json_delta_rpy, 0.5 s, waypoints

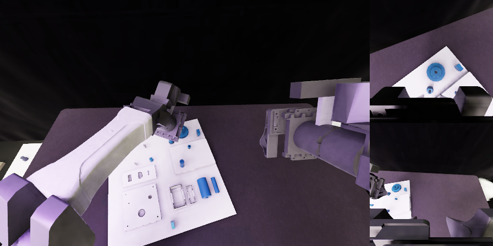R 335 -253 220, 74 -2 -67, -1 -100 1, 74. L 466 24 60, 44 -18 -88, -42 -91 -2, 39. Camera 166 -20 565, 58 -2 -81, -7 -100 -3

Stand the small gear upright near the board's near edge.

{"right": {"position": {"x": -0.1, "y": 0.0, "z": -0.3}}, "left": {"position": {"x": 2.6, "y": 3.3, "z": -4.4}, "rotation": {"roll": -0.1, "pitch": 0.8, "yaw": -0.7}, "grip": 0.51}}
